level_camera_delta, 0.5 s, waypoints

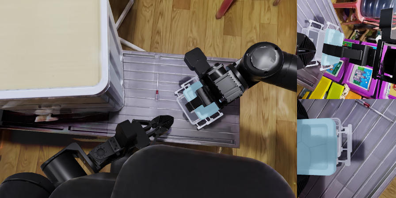R 184 748 138, 0 100 -1, 85 0 53, 90. L 64 691 61, 83 34 44, 51 -17 -84, 0. Camera 832, 0 98 19, 100 0 0

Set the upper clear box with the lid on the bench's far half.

R577506579501501500493 L500500500
